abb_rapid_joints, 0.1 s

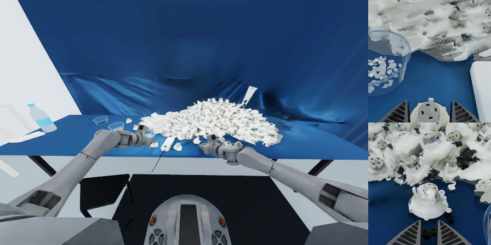R joints -48 -50 -48 -107 61 -24 -22, 506 -104 14, 78 33 -53, 39 -92 0, 16. L joints 61 43 8 -109 -54 59 13, 509 280 47, 73 -15 -66, -20 -98 -1, 49. Base. Camera -120 23 589, 86 1 -51, 2 -100 0
T_ROB_R: MoveAbsJ [-48.3,-50.3,-47.7,-106.8,61.0,-24.5,-21.9], vmax, fine, tool0;
T_ROB_R: g_MoveTo 16.1;
T_ROB_L: MoveAbsJ [60.7,42.5,7.6,-108.6,-53.8,58.6,12.5], vmax, fine, tool0;
T_ROB_L: g_MoveTo 48.9;
Set_base [0.0,0.0,0.0];

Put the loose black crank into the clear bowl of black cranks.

T_ROB_R: MoveAbsJ [-47.3,-52.2,-45.5,-111.2,64.4,-27.8,-24.2], vmax, fine, tool0;
T_ROB_R: g_MoveTo 0.0;
T_ROB_L: MoveAbsJ [60.8,42.7,4.6,-111.9,-56.6,62.6,14.6], vmax, fine, tool0;
T_ROB_L: g_MoveTo 50.1;
Set_base [-0.1,0.0,0.0];
